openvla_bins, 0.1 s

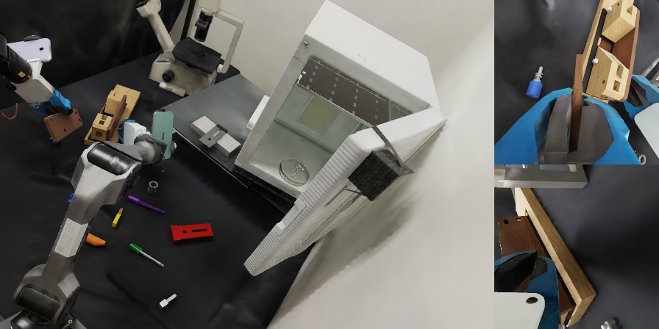R -415 -118 1116, -52 -24 82, -8 97 23, 0. L -525 -151 958, -6 19 98, 96 -27 11, 9. Camera 867, 37 -66 -66

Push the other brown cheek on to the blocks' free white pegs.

128 128 128 129 128 127 0 129 122 137 134 124 136 0
